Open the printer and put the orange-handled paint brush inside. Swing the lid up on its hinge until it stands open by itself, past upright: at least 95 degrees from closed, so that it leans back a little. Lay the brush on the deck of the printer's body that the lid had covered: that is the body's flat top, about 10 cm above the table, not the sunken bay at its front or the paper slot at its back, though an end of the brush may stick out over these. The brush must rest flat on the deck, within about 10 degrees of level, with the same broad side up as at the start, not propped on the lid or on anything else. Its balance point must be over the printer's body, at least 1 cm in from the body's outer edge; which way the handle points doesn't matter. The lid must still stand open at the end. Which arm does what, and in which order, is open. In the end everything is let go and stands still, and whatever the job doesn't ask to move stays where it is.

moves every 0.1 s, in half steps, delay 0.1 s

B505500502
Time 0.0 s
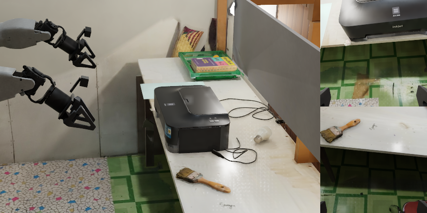C523 R455659602579561501515483402089e304629588 L437658748576562520514516402089e288629717 E500551

B510501502
B515501503
B518501503
B520502503
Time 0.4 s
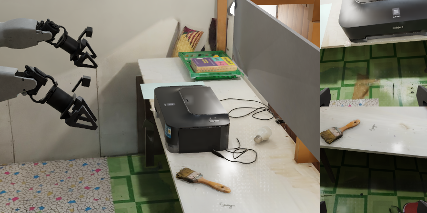C523 R457659602579561502515483402090e306629589 L438659748576562521514516402089e290629718 E500551

B520502503
B520502503
B520502503
B520502504
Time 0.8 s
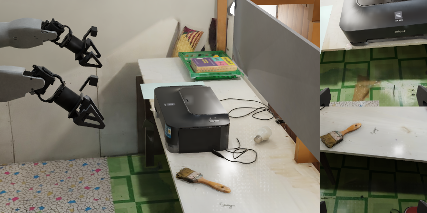C523 R463659604579561502515483403090e312629590 L443659750576562521514516402089e295629719 E500551

B520503504
B520503503
B520503503
B520503503
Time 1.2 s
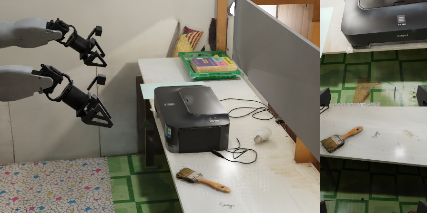C523 R467659606579561503516483403090e317629591 L447659752576562522515516402089e299629719 E500551

B520502503
B520502504
B520502504
B520502504
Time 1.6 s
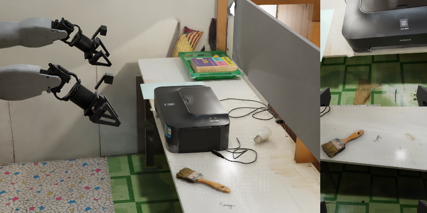C523 R473659608579561503517483403090e323629592 L452659754576562522516516403089e304629721 E500551

B520503504
B520503503
B520503503
B519503503
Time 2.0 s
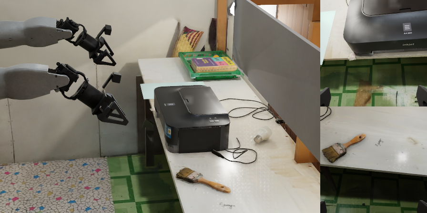C523 R478659610579561504517483403090e327629593 L455659756576562523516516403089e308629722 E500551

B519502503
B519502504
B520502504
B520502503
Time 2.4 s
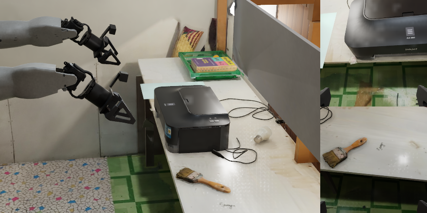C523 R483659613579561504518483403090e333629594 L460659759575562523517516403089e313629723 E500551

B520503503
B520503503
B520503503
B520502504
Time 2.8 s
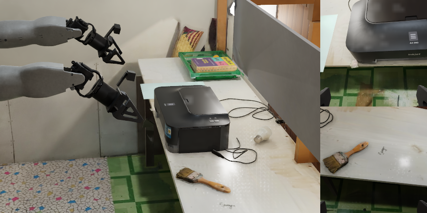C523 R488659615579561505519483403090e338629595 L464659760575562524518516403089e317629724 E500551

B520502504
B520502504
B520502503
B520503503
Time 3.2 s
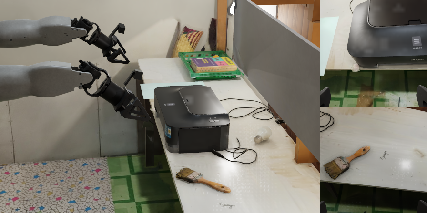C523 R494659618579561505520483403090e344629597 L468659763575562524519516403089e322629725 E500551

B520503503
B520503503
B520502504
B520502504
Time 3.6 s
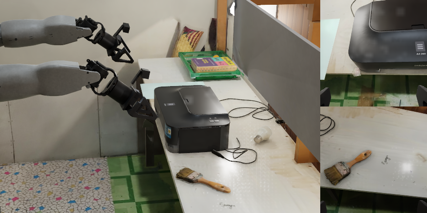C523 R498659620579561506520483403090e349629598 L472659765575562525519516403089e326629726 E500551

B520502503
B520502503
B520503503
B520503504
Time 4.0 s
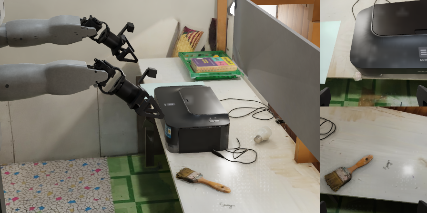C523 R504659622579561506521483404090e354629599 L476659767575562525520516403089e330629727 E500551

B520503504
B520503503
B520502503
B520502503
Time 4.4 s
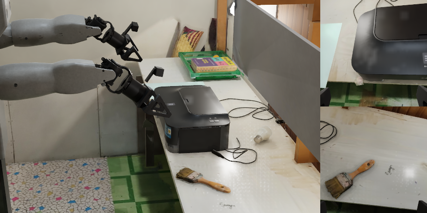C523 R509659625579561507521483404090e359629601 L480659769574562526520516403089e334629729 E500551

B520502504
B520502504
B520503504
B520503503
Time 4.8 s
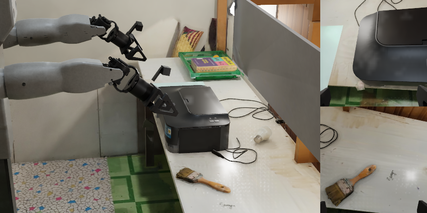C523 R514659627579561508522483404090e364629602 L484659772574562526521516404089e339629730 E500551

B520503503
B520502503
B520502504
B520502504
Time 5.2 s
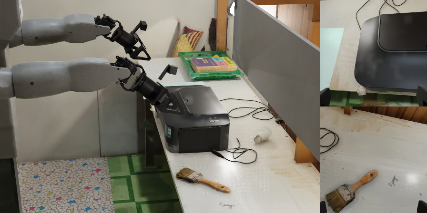C523 R519659630578561508523483404090e370629604 L488659774574562527522516404089e343629731 E500551

B520502503
B520502503
B520503503
B520503504
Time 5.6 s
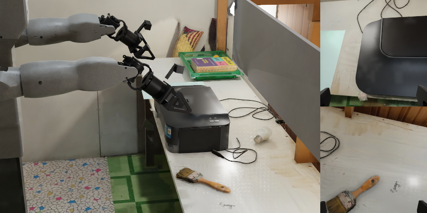C523 R524659632578561509523483404090e375629605 L493659776574562527522516404089e348629732 E500551

B520503504
B520502504
B520502503
B520502503
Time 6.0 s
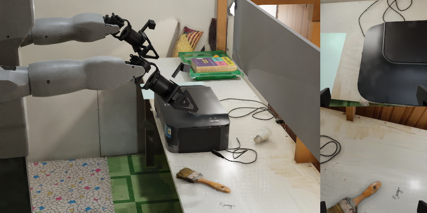C523 R529659635578561509524483404090e380629607 L496659779574562528523516404089e352629734 E500551

B520502503
B520503504
B520503504
B520503504
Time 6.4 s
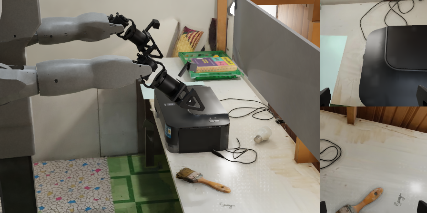C523 R534659637578561510525483405090e386629608 L501659781574562528524516404089e356629735 E500551

B520502503
B520502503
B520502503
B520502503
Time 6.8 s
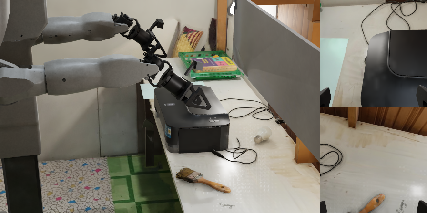C523 R540659640578561510526483405090e391629610 L505659784573562529525516404089e361629737 E500551

B520502504
B515502503
B510502502
B505502501
